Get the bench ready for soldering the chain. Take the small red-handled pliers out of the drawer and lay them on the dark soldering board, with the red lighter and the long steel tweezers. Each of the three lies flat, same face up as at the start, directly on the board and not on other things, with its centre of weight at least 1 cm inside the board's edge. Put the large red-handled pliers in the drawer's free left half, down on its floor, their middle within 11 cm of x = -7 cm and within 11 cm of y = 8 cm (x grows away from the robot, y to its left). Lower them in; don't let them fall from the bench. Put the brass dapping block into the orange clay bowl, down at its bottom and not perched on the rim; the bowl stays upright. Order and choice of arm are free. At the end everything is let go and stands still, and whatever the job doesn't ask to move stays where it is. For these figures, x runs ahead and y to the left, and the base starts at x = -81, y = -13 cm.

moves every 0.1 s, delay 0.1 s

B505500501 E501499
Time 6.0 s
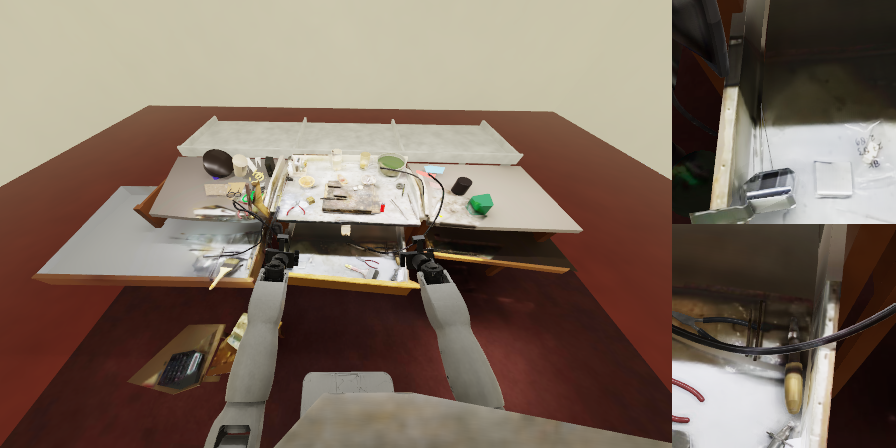C551 R585687360506562578599487504089e581654209 L442687361490563577599516500089e453655211 E500551

R501502499 B510501500
R501502499 B515501500
B518502500
B519502500
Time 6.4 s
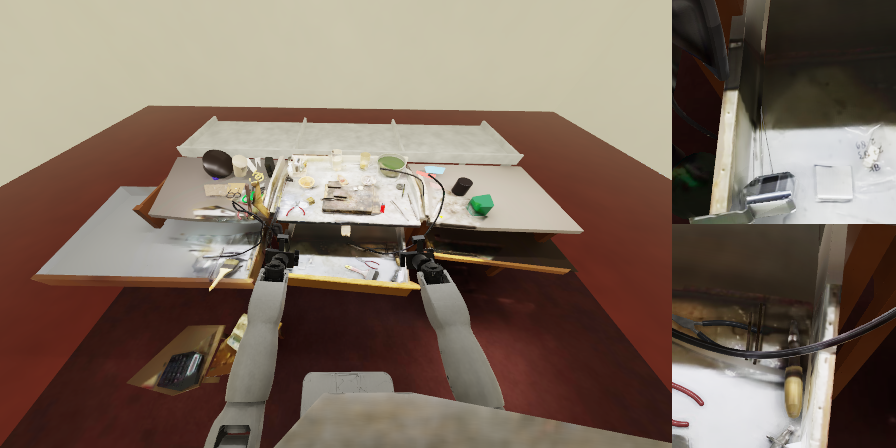C551 R585687361506562578599487504089e581654210 L442687362490563577599516500089e453655211 E500551

B520502500
B520502500
B520503500
B520503500
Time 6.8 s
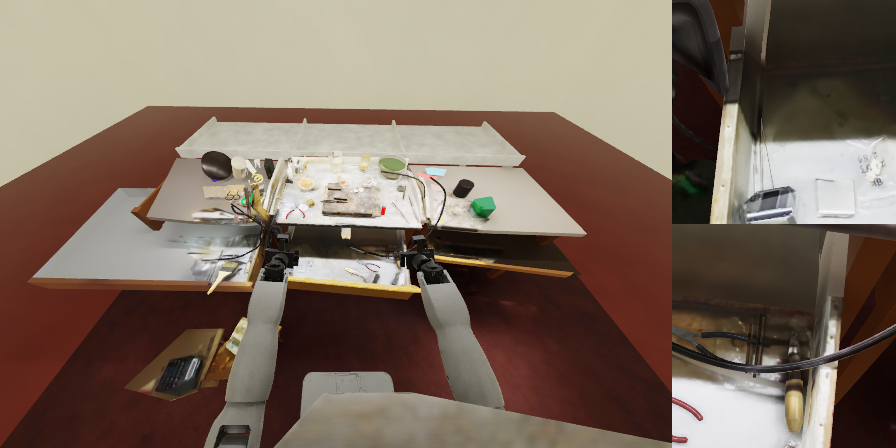C551 R584685359507562578599487502089e578653208 L442686362491563577599516499089e450653211 E500551

B520503500
B519503500
B519503500
B519503500
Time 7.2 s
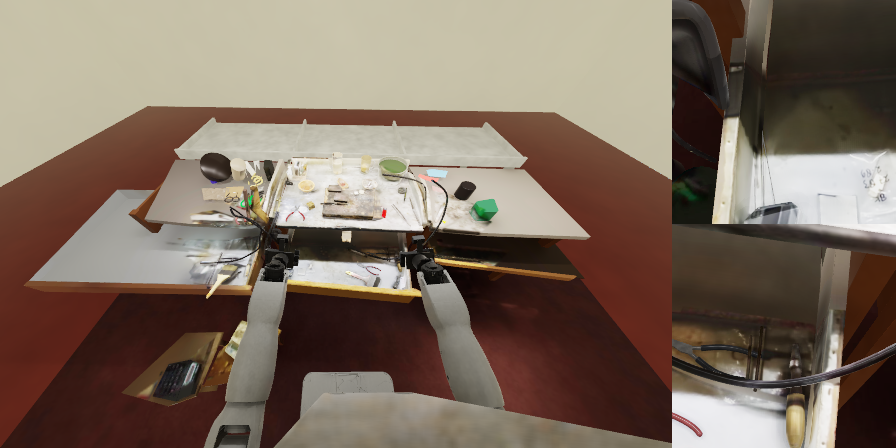C551 R587682361506562578599487503089e581650210 L444683363491563577599516499089e453650212 E500551

B520503500
B520502500
B520502500
B520502500
